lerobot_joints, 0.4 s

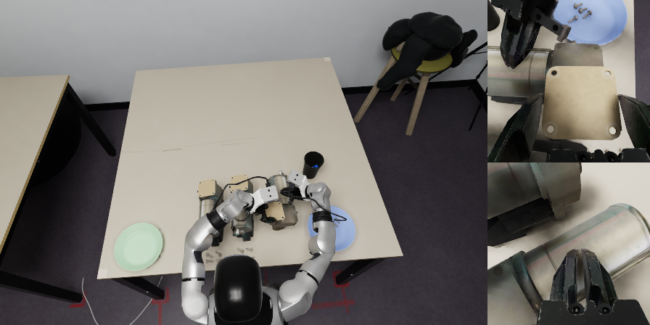R joints -76 -54 44 53 35 17 75, 397 -175 145, 38 66 -65, 87 -50 0, 4. L joints -106 19 -55 30 -49 61 -50, 304 -121 198, 3 -69 -72, -100 -7 3, 70. Camera -86 -8 1174, 52 -2 -85, -7 -100 -2
{"right_j1.pos": -76.5, "right_j2.pos": -54.0, "right_j3.pos": 44.3, "right_j4.pos": 52.8, "right_j5.pos": 34.8, "right_j6.pos": 17.4, "right_j7.pos": 74.6, "right_grip.pos": 5, "left_j1.pos": -105.5, "left_j2.pos": 19.3, "left_j3.pos": -55.2, "left_j4.pos": 29.7, "left_j5.pos": -49.2, "left_j6.pos": 60.9, "left_j7.pos": -49.6, "left_grip.pos": 85}

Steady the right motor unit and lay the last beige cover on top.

{"right_j1.pos": -76.0, "right_j2.pos": -53.5, "right_j3.pos": 44.9, "right_j4.pos": 53.2, "right_j5.pos": 34.4, "right_j6.pos": 17.9, "right_j7.pos": 74.5, "right_grip.pos": 6, "left_j1.pos": -107.7, "left_j2.pos": 16.1, "left_j3.pos": -56.8, "left_j4.pos": 34.4, "left_j5.pos": -47.4, "left_j6.pos": 59.0, "left_j7.pos": -51.4, "left_grip.pos": 35}
